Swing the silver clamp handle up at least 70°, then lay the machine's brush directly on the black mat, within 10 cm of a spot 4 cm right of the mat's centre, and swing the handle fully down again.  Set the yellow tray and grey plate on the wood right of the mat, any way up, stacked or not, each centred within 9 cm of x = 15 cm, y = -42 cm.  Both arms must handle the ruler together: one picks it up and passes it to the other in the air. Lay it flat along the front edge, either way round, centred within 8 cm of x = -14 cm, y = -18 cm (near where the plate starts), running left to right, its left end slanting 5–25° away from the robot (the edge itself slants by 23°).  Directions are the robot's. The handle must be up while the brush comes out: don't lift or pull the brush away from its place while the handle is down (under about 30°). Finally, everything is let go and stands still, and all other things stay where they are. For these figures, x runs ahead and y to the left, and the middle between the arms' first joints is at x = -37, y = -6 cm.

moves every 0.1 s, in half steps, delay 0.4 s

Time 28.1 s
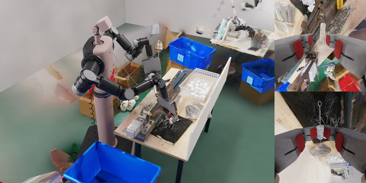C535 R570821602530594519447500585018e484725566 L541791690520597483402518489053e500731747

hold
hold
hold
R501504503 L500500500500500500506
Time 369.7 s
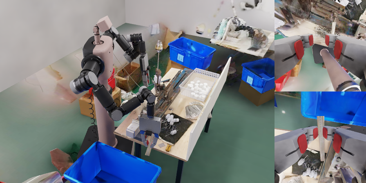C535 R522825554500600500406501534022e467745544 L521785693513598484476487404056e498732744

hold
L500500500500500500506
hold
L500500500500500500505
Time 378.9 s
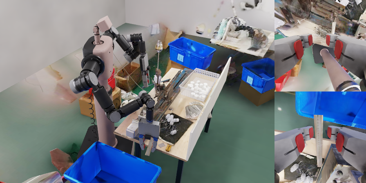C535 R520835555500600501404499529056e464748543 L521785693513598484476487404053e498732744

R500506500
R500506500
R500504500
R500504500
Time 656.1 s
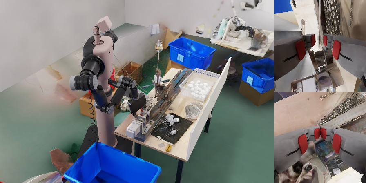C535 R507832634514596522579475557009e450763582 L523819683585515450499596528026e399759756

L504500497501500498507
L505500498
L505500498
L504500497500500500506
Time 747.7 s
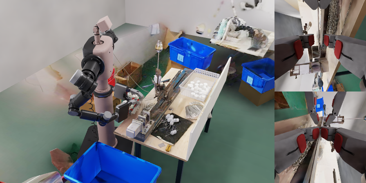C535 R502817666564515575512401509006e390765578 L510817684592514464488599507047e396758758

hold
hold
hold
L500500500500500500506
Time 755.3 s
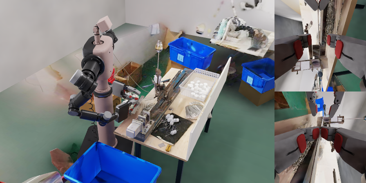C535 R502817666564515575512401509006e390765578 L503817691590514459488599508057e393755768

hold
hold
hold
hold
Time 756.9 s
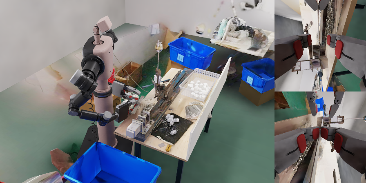C535 R502817666564515575512401509006e390765578 L503817691590514459488599508057e393755768

hold
hold
L500500500500500500505
hold
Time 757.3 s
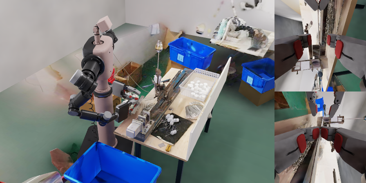C535 R502817666564515575512401509006e390765578 L503817691590514459488599508060e393755768

L501500498500500500506
hold
hold
hold
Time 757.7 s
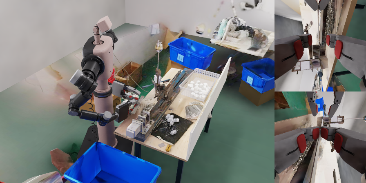C535 R502817666564515575512401509006e390765578 L503817691590514459488599508063e393755768

hold
hold
hold
L500500500501500498506
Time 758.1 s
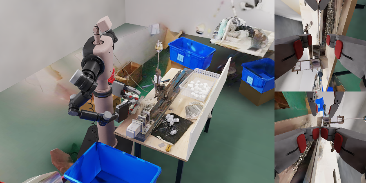C535 R502817666564515575512401509006e390765578 L503817691590514459488599508061e393755768

hold
L500500500500500500505
hold
hold
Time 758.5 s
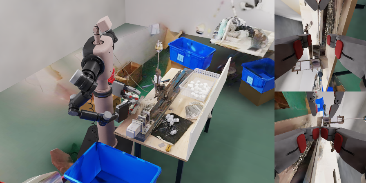C535 R502817666564515575512401509006e390765578 L503817690590515459487599508056e393755768

hold
hold
hold
hold
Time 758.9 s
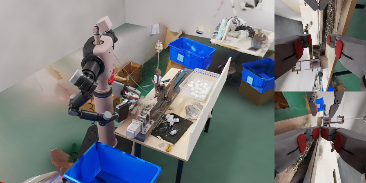C535 R502817666564515575512401509006e390765578 L503817691590514459488599508058e393755768

L500500500500500500507
hold
hold
hold
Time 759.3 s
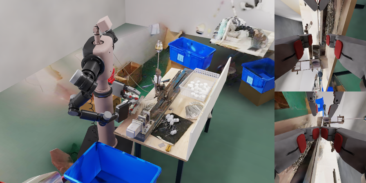C535 R502817666564515575512401509006e390765578 L503817691590514459488599508062e393755768

hold
hold
hold
L500500500500500500505
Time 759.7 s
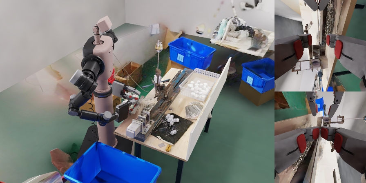C535 R502817666564515575512401509006e390765578 L503817690590514459488599508062e393755768

hold
L500500500500500500505
hold
hold
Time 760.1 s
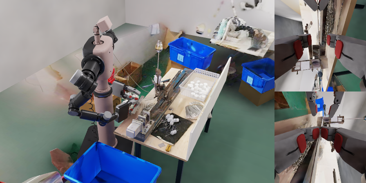C535 R502817666564515575512401509006e390765578 L503817691590514459488599508057e393755768

hold
hold
hold
hold
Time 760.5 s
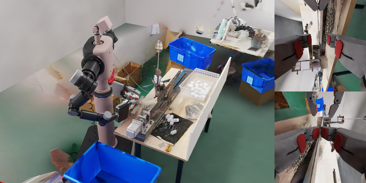C535 R502817666564515575512401509006e390765578 L503817690590514459488599508058e393755768

L500500500500500500507
hold
hold
hold
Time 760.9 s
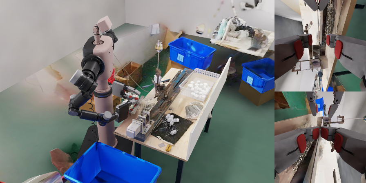C535 R502817666564515575512401509006e390765578 L503817690590514459488599508062e393755768

hold
hold
hold
L500500500500500500505
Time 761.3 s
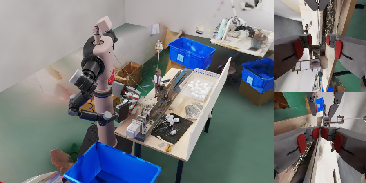C535 R502817666564515575512401509006e390765578 L503817690590514459488599508062e393755768

hold
L500500500500500500506
hold
hold
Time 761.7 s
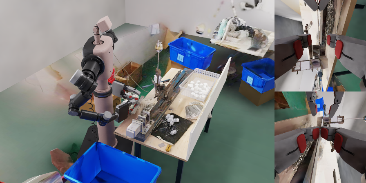C535 R502817666564515575512401509006e390765578 L503817690590514459488599508056e393755768

hold
hold
hold
R494502490502500510500 L499494502500500500515
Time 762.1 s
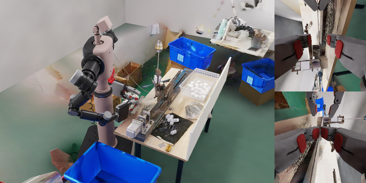C535 R502817666564515575512401509006e390765578 L503817690590514459488599508059e393755768

R488504480506502519500 L500488504500500500521
R483506477508502520500 L501486507500500500506
R486506484506502514500 L500490504
R489504483506500514500 L500490504500500500520
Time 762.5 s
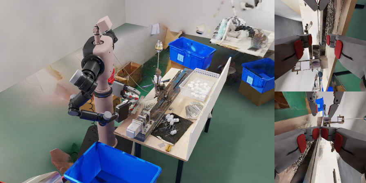C535 R502817665564516575516402508006e389764577 L504816691590514459488599507070e392755768

R486504479508502520500 L500488504500500500515
R485504476506502519500 L500486504500500500506
R486504484506500514500 L500488504
R488504480506502514500 L500490504500500500519
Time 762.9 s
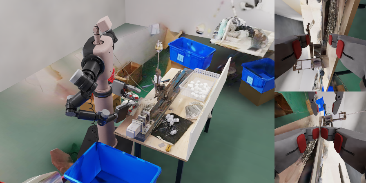C535 R500818661563521575529404502006e386763574 L504814692590514459488599507084e391754769

R487504477508502520500 L500488504500500500516
R485504476508502520500 L500486504500500500506
R489504483506502514500 L500490504
R487504482505502516500 L499496502
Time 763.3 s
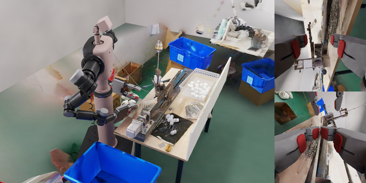C535 R497819657561525576541409497006e383762572 L504811693590514459488599507100e389752771

R487504477506502519500
R485506476508502520500
R490504481506500514500
R490504481506500514500
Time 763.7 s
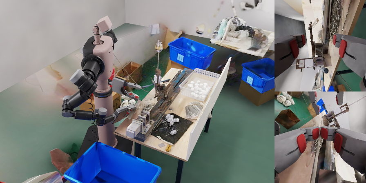C535 R494820653558529576553416492006e381761570 L504809694590514459488599507106e388751771

R487504477508502520500
R485506476507502522500
R490504481506502514500
R490504481506502514500
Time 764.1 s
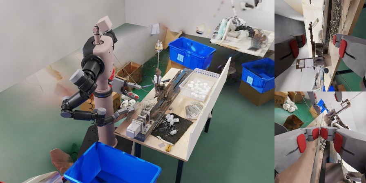C535 R491821648554532578564424487006e381761568 L504809694590514459488599507106e388751771

R486504479508502520500
R488504476508502520500
R490504481506502514500
R490504481505502516500
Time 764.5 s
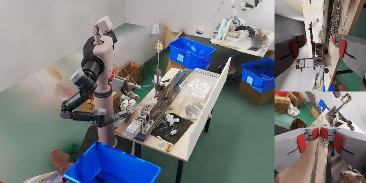C535 R488822644551536579574435482006e381760565 L504809694590514459488599507106e388751771

R487504477508502520500
R486506475508500520500
R490506481506500514500
R491506484503502511500
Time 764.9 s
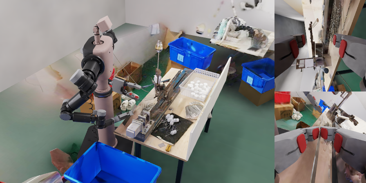C535 R485823640547538580582446478006e382760561 L504809694590514459488599507106e388751771

R491508484505502512500
R491510482505500512500
R493510483503500511500
R495506488501500507500e504502500
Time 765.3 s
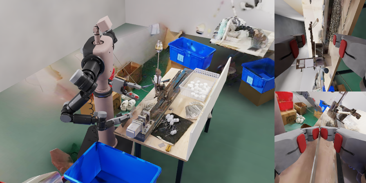C535 R483824635543540581587457475006e383761557 L504809694590514459488599507106e388751771

R496506491e500500504
R498506492
R496510491
R498508492
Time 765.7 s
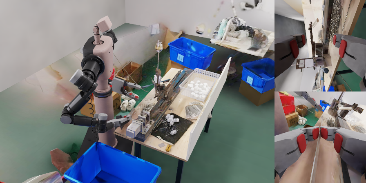C535 R481826632540541582590465474006e384761554 L504809694590514459488599507106e388751771

R498508492
R497508494
R498506495
R498504495
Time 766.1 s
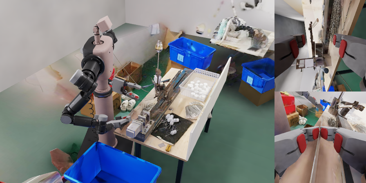C535 R480827631540541582590465474006e385761554 L504809694590514459488599507106e388751771

R497504496
R497504496
R499504497
R499504497
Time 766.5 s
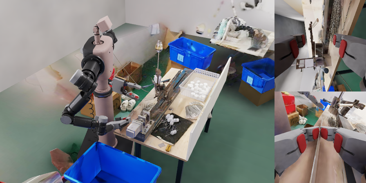C535 R480829629540541582590465474006e385761554 L504809694590514459488599507106e388751771

R500504496
R497504496
R499504497
R499504497
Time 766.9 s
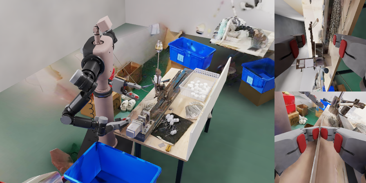C535 R480830629540541582590465474006e385761553 L504809694590514459488599507106e388751771

R499504497
R499504497
R499504497
R499504497
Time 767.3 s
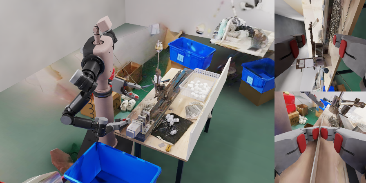C535 R479830628540541582590465474006e385761553 L504809694590514459488599507106e388751771

R497504496
R499502497
hold
hold
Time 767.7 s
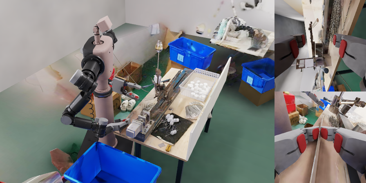C535 R479831628540541582590465474006e386761553 L504809694590514459488599507106e388751771

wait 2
R500502500
R500504500
R500504500
R500504500
R500504500
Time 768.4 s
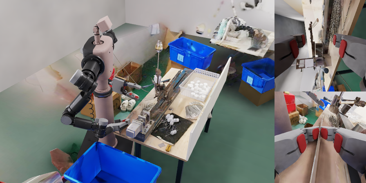C535 R479832627540541582590465474006e386761552 L504809694590514459488599507106e388751771

R500504500
R500500500
R500500500
hold
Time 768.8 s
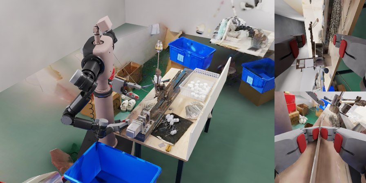C535 R479832627540541582590465474006e386761552 L504809694590514459488599507106e388751771

hold
R497494501500500500524
R496488503500500500524
R490484506500500500536
R486480509500500500526
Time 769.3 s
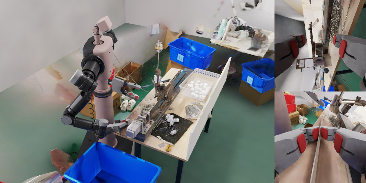C535 R479832627540541582590465474006e386761552 L504809694590514459488599507106e388751771

R485470508500500500511
R485460508
R490476506
R496494503
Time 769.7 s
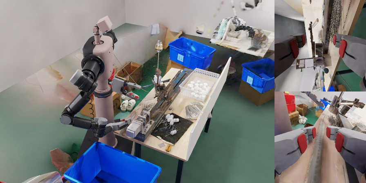C535 R478829628540541582590464474055e383759553 L504809694590514459488599507106e388751771

hold
hold
R491482500500500500516
R485464499500500500516
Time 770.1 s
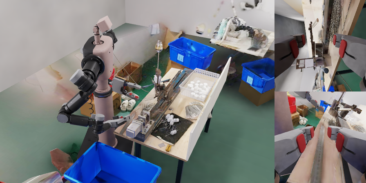C535 R476824629540541582590464474056e380757554 L504809694590514459488599507106e388751771

R480456499500500500522
R479456498500500500517
R480460496504498500523
R492476498499502502516
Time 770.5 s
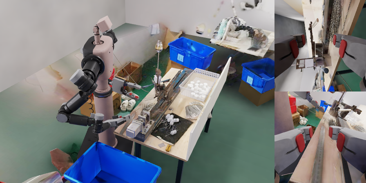C535 R474820629540540582590464473072e378756554 L504809694590514459488599507106e388751771

R498486490496502498506e620556749
R500476500496504500500e715546795
R501470516503506504500e681520709
R496464537511504506500e611496611
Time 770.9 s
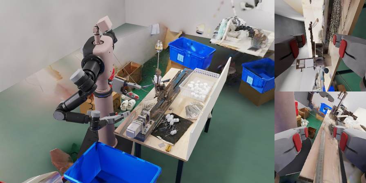C535 R469813629539539584590466474105e380755565 L504809694590514459488599507106e388751771

R510480519507502499500
hold
hold
hold
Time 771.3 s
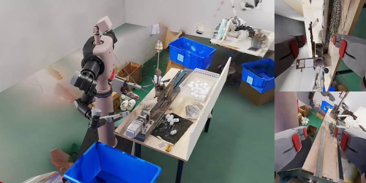C535 R470810629540540582590465474106e399761594 L504809694590514459488599507106e388751771

hold
hold
hold
hold
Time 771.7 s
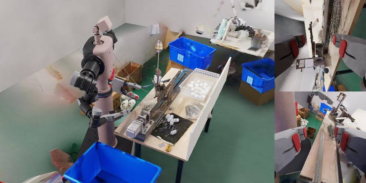C535 R470810629540540582590464474106e403761597 L504809694590514459488599507106e388751771

hold
hold
hold
hold
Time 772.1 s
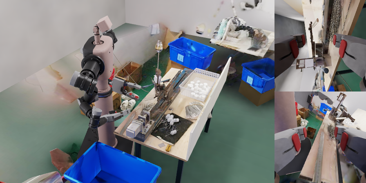C535 R470810629540540582590464474106e403761597 L504809694590514459488599507106e388751771

hold
hold
hold
hold
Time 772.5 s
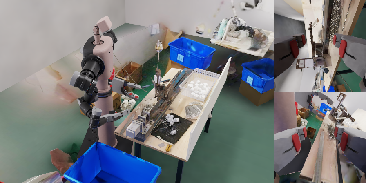C535 R470810629540540582590464474106e403761597 L504809694590514459488599507106e388751771

done
